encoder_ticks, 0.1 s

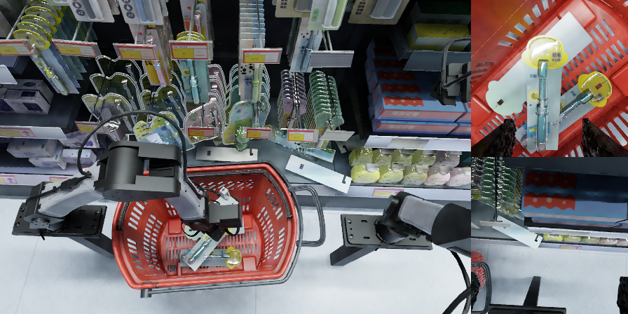R joints -22 62 93 -93 -10 -21, 188 -441 736, 48 0 -88, 2 -100 2, 94. L joints -86 145 65 -2 -10 -48, 55 29 228, 18 -13 -98, -60 -80 0, 49. Camera -206 -25 1222, 45 0 -90, 3 -100 2
1794,2757,3103,990,1933,1804,94,1074,3692,2790,2022,1929,1496,49

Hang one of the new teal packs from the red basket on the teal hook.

1794,2757,3103,990,1933,1804,94,1086,3744,2788,2055,1973,1515,50
